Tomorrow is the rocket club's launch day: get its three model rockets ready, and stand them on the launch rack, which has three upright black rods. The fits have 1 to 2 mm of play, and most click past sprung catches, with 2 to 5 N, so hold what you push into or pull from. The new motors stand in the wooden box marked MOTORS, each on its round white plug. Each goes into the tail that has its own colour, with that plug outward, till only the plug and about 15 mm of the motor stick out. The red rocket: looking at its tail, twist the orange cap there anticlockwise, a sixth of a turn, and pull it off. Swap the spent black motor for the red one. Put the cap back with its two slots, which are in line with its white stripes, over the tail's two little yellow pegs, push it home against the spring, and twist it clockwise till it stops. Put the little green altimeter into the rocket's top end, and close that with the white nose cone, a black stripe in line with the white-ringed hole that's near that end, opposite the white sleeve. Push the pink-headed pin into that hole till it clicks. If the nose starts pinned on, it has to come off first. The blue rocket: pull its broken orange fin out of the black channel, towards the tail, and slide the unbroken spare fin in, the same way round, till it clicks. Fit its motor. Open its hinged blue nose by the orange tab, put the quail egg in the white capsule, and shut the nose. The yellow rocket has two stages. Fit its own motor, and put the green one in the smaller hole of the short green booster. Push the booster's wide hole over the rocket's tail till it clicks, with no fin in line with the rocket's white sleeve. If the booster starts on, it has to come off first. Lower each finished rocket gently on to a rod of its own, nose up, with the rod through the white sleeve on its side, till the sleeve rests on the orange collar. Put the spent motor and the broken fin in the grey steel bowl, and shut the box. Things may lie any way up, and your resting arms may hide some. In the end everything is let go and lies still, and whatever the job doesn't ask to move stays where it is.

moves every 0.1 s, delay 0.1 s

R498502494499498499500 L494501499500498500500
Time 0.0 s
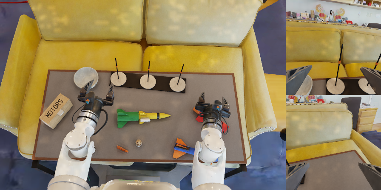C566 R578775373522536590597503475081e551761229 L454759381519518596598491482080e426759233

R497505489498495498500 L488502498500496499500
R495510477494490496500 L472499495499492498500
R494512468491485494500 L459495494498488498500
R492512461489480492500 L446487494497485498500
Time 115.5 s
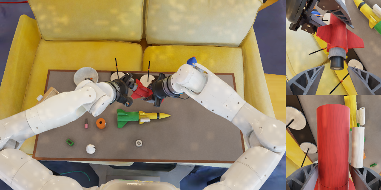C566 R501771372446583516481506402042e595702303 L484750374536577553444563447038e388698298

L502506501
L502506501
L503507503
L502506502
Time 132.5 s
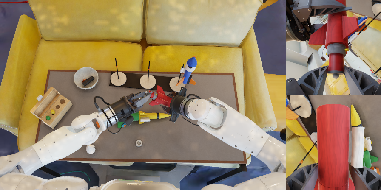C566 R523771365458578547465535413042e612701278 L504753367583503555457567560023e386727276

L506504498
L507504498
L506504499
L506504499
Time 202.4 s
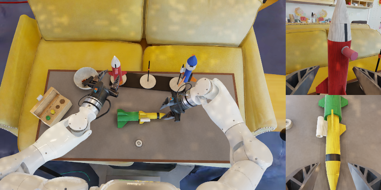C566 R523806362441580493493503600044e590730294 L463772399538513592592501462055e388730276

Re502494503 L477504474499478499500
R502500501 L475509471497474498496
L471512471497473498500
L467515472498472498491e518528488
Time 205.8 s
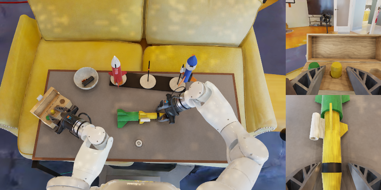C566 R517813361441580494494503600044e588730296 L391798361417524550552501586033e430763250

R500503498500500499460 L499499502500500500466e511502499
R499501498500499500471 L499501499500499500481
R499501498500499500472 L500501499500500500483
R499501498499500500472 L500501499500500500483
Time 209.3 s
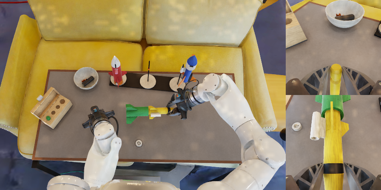C566 R528796361441580493494504600030e597721294 L441801363467569565590501544017e446764240

L490510517498500499500e489503519
L490510517
Re502493502 L491512515498500500500
Re502493502 L492515513498500499500
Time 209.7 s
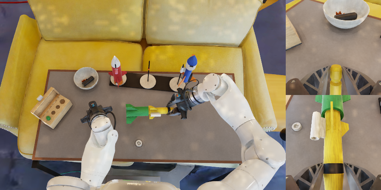C566 R528796361441580493494504600030e597720294 L438806370468571563590501544018e443765247

L494514510
L495512507499500499500
L497506504e492500507
L498500502e493500504
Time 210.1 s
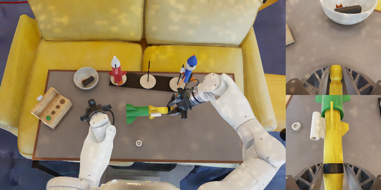C566 R529796361441581493493504600030e597719294 L436812373470573561590500544018e442765251

L499498502
L500498502
L500498502
L500497502
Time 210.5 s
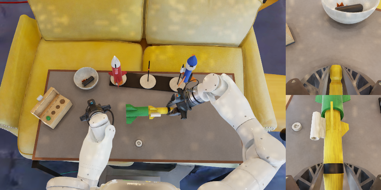C566 R528796361441580493493504600030e597719294 L436813373470573561590501544018e440765252

L500498502
L500498501
hold
hold
hold
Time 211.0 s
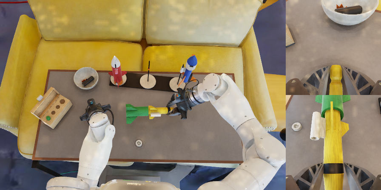C566 R528796361441580493493504600030e597719294 L436812374470573561590501544018e440765252

hold
L500500500500500500518
L500500500500500500518
L500500500500500500511
hold
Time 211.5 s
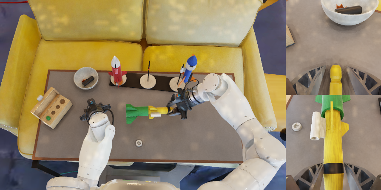C566 R528796361441580493493504600030e597719294 L436812374470573561590501544034e440765252

hold
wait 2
R498495501503498500490 L502496496
R496490502505497500490 L505492491
R491480504510492499490 L509490487500505498500
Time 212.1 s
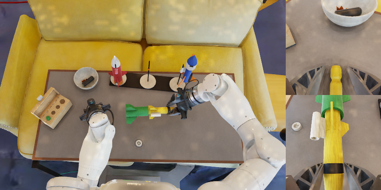C566 R528795361441581494492501600030e598718294 L436811373469573562590501544035e439765251

R488472505515489498490 L511488486500511496500
R485466506521485498490 L512482487501518494500e456489479
R485466506523482497490 L516477489502524493500e439482481
R485466505524481497490 L518474492503527493500
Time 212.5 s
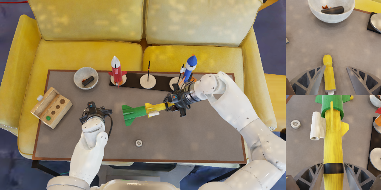C566 R524784364445584504474479594030e601714292 L442805368489574566597492524035e428762245

R486467506525482497490 L520474493503528492500
R488470505524482497490 L520474494503528491509e433460502
R486471504524482497490 L520474495503527492509e434453510
R487471504525482497490 L520474496503527492510
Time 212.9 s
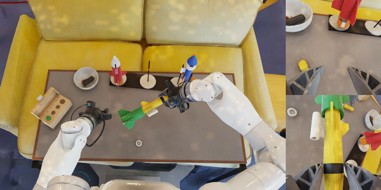C566 R520773366447583517452454575030e604710289 L452795365524571567597479487039e405751243

R487471503525481498490 L521475496502528492506
R488471504524482498490 L521473499502527492509
R488471505524483497490 L522473500503527492506e475466536
R487470505525482497490 L525473499503528492509e484475540
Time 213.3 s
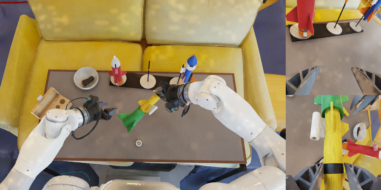C566 R514760368445576533431436534030e607707285 L465781362563561549576467444052e387734255

R487469504525482497490 L525473499502527492506
R487468504524483497490 L529470499502527491500
R485465504524483497490e502503496 L531468500503527491500
R486466504521485498490e500504499 L530470500502523492500
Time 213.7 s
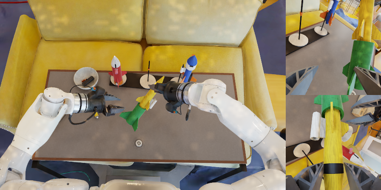C566 R509747371439566544424436490030e609706282 L477768360585550519541461417059e386729273

R486469503517487499490 L528473500502519494500
R490477503512491499490 L520480500502513496500
R493483503508495499490 L513487501501507497500
R496491502504498500490 L505496501
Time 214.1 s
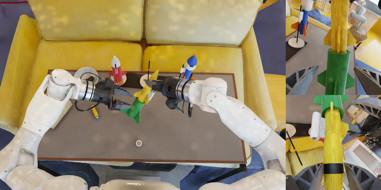C566 R505737372434559547425444465030e609706282 L487757359591542498516461409059e392730287

R498495501
hold
hold
hold
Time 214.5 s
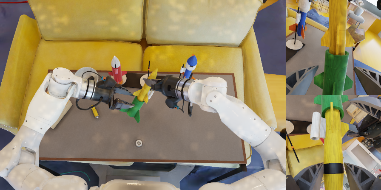C566 R504735372433558547426444463030e609706282 L488757359591541497515461409059e393730288

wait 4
L502501500
L503502500502501499500
L507504500504502498500
L510507499505502498500
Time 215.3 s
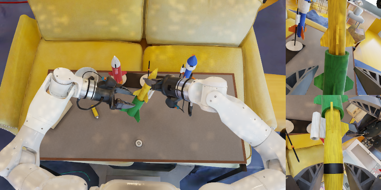C566 R504735372433557547426444462030e609706282 L489757359591541497514462408059e393730288

L511507498503501499500
L509505498
L508504499
L507505499501501500500
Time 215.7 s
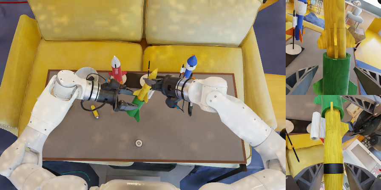C566 R504735372433557547426444462030e609706282 L493759359592539497511467406059e395733288

L504503499
L504503500
L506503500
L506503500
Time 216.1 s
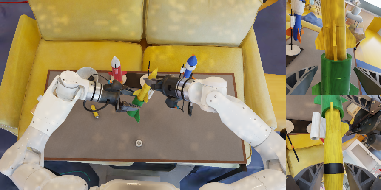C566 R504735372433557547426444462030e609706282 L495760358592539497511467406059e396734289

L503501500499500500460
L501501499499499500460
L500500500500499500460
L499500499500500500460
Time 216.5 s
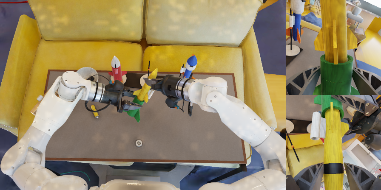C566 R504735372433557547426444463030e609706282 L497761358592539497511467406043e397734289

L499500499500500500460
L499500500500500500460
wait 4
L499503499
L498506498
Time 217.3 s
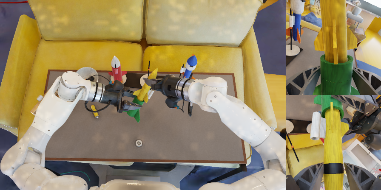C566 R504735372433557547426444462030e609706282 L496760358592539497511467406043e396734289

L495511496
L493516494
R501499502 L492520493
R502496504 L491522493
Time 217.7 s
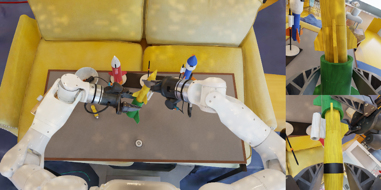C566 R503736371433558545426444462030e609706282 L495762357593537497510469406043e396735287

R503494507 L490525492498499501490
R504491509502502500490 L489529492499498502490
R505489510502503500490 L493534495502495500490
R503492506 L502528499507493495490
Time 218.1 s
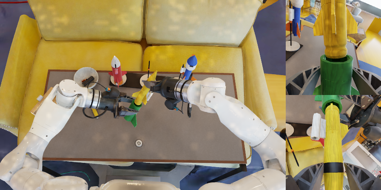C566 R504736372433558547426444463030e609707283 L492770355593537500512470405044e395736283

R499504497 L518520509514491489490
R499504497 L529520516517489486490
R499503498 L533524519517488485490
R499502499 L532525521517487486490
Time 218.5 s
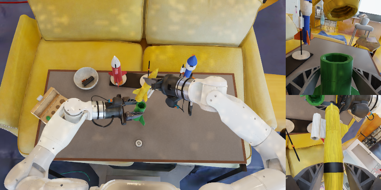C566 R504735373434558547425445463030e609706283 L500779360596519519522487403044e400745275

L523527514513489489490
L515527508509492491490
L506525505504496496490
L503522502
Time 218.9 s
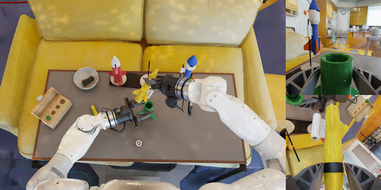C566 R504735372434558547425445463030e608706283 L509789365594499534534500406044e413755273

L500515502
L502512501
L502506500
L502504500
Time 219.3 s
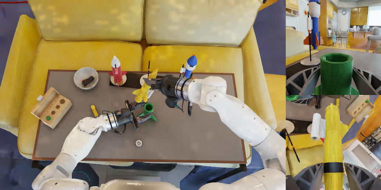C566 R504735372434558547425445463030e608706283 L508794365594499534534500406044e417757275

L500500500
L500500500
hold
hold
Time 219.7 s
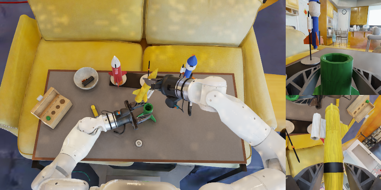C566 R504735372434558547425445463030e608706283 L508795365594499534534500406044e416756275

hold
hold
L501500501500500500520
L501500501500500500520
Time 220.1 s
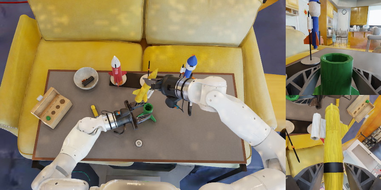C566 R504735372434558547425445463030e608706283 L508795365594499534534500406044e416756275

L501500500500500500517
L501500500
hold
hold
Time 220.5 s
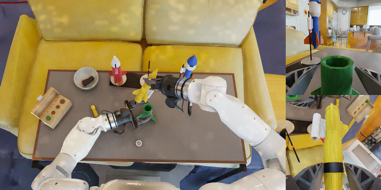C566 R504735372434558547425445463030e608706283 L508795365594499534534500406062e416756275

hold
L497496498
L493491497
L485485495
L481480494
L480484494497493501500
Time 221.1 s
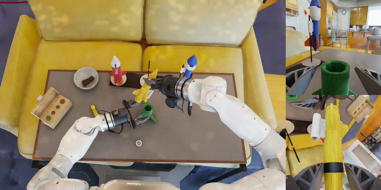C566 R504735372434558547425445463030e608706283 L504791364594499534534500406062e412755271

L482489496493486502500
L481496492489482504500
L478497493487479505500
L475500492486477505495
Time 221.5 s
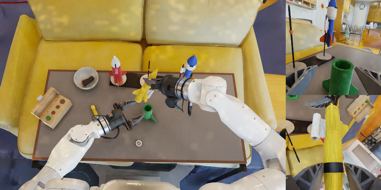C566 R504735372434558547425445463030e608706283 L495789364584510554555491417062e402750258

L475501493486476505500
L475505493486476505492
L474505494486476504494
L474507494486476504492
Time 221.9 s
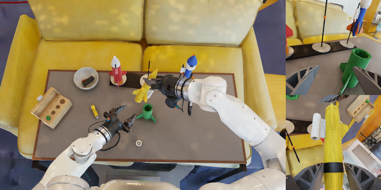C566 R504735372434558547425445463030e608706283 L483792362557531576582483445054e399746244

L473508495486476504494
L472509495486476504492
L471510496486476504494e538521487
L470511496486476504491e546524492
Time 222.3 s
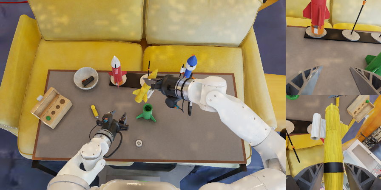C566 R504735372434558547425445463030e608706283 L470797361524551582597483482044e407750236

L468512496486475504493
L466512498487476505500
L466513498487476505500
L467514497488479504500
